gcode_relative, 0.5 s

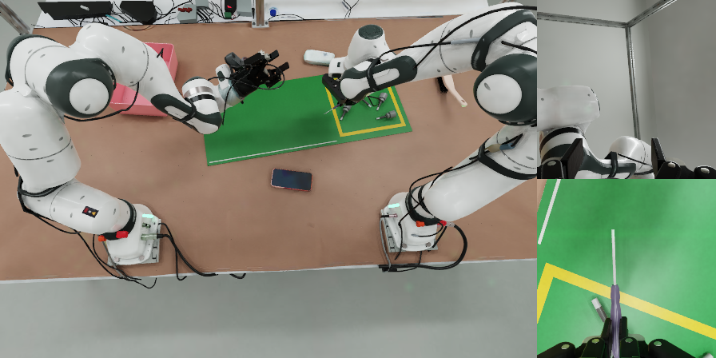R 446 -310 92, 0 -2 -100, 85 52 -1, 10. L 424 -47 365, 14 -83 54, -9 54 84, 64. Camera -174 26 1018, 31 -2 -95, -4 -100 1

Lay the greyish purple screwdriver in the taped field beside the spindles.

T1 G91 G1 X-8.2 Y-56.3 Z0.5 A0.0 B0.2 C-1.9 S0.0
T2 G91 G1 X0.0 Y0.0 Z0.0 A0.0 B0.0 C0.0 S63.8
